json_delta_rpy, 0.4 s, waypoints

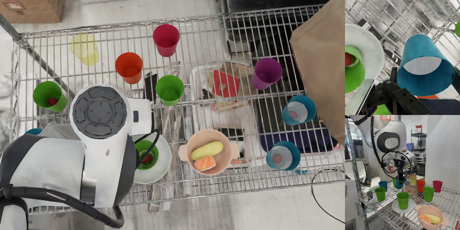R 717 143 139, 21 18 -96, 69 67 28, 75. Camera 531 -2 855, 25 -2 -97, -8 -100 0

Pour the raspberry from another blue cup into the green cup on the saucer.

{"arm": {"position": {"x": 35.2, "y": 20.8, "z": -2.3}, "rotation": {"roll": -8.7, "pitch": -3.5, "yaw": 21.7}, "grip": 0.39}}
